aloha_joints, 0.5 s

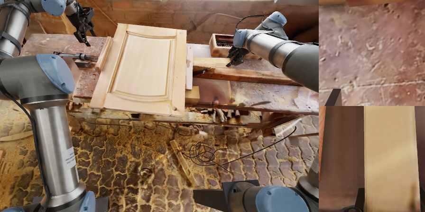R joints -96 -134 -75 -62 112 -93, 728 -493 34, 2 37 -93, 100 -7 -1, 43. L joints -83 -150 -32 -93 77 112, 855 305 99, -6 -23 -97, -97 26 0, 79. Camera 76 0 761, 46 -7 -89, -7 -100 4
[-1.446, -2.622, -0.556, -1.628, 1.347, 1.958, 0.91, -1.673, -2.343, -1.308, -1.085, 1.955, -1.621, 0.49]

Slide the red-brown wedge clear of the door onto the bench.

[-1.446, -2.622, -0.556, -1.628, 1.347, 1.958, 0.90, -1.625, -2.333, -1.329, -1.049, 1.955, -1.581, 0.03]
